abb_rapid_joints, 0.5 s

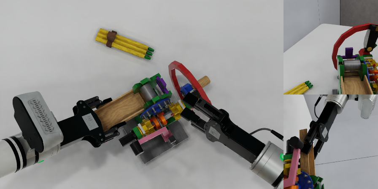R joints -2 91 -144 -98 31 -23 -88, 329 -38 222, 68 72 -12, 17 0 99, 54. L joints -18 -80 134 76 41 33 -77, 355 104 126, 36 -77 -53, -91 -42 -1, 47. Camera 165 64 935, 27 -3 -96, -11 -99 0
T_ROB_R: MoveAbsJ [-2.1,91.3,-144.1,-97.6,31.0,-22.6,-88.0], vmax, fine, tool0;
T_ROB_R: g_MoveTo 54.3;
T_ROB_L: MoveAbsJ [-18.4,-80.4,134.0,76.4,41.2,32.8,-76.7], vmax, fine, tool0;
T_ROB_L: g_MoveTo 46.8;

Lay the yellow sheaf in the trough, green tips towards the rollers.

T_ROB_R: g_MoveTo 54.7;
T_ROB_L: MoveAbsJ [-18.4,-80.3,134.0,76.4,41.3,32.7,-76.8], vmax, fine, tool0;
T_ROB_L: g_MoveTo 59.4;
